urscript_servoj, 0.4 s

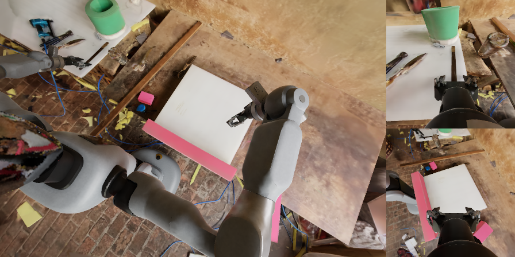R joints -83 -33 43 86 52 -24 -78, 438 -415 383, 13 28 -95, 91 -42 0, 101. L joints 138 10 -47 -63 -97 1 25, 492 669 44, 64 -6 -76, -10 -99 -1, 74. Camera 140 -359 1072, 23 12 -97, 44 -90 0
servoj([-1.4473, -0.5741, 0.7578, 1.5059, 0.9130, -0.4233, -1.3625]) # right
rq_move(2) # right
servoj([2.4047, 0.1802, -0.8172, -1.0960, -1.6990, 0.0138, 0.4431]) # left
rq_move(71) # left

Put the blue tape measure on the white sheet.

rq_move(0) # right
servoj([2.1571, 0.0202, -0.8273, -1.1710, -1.4475, 0.1717, 0.4623]) # left
rq_move(64) # left
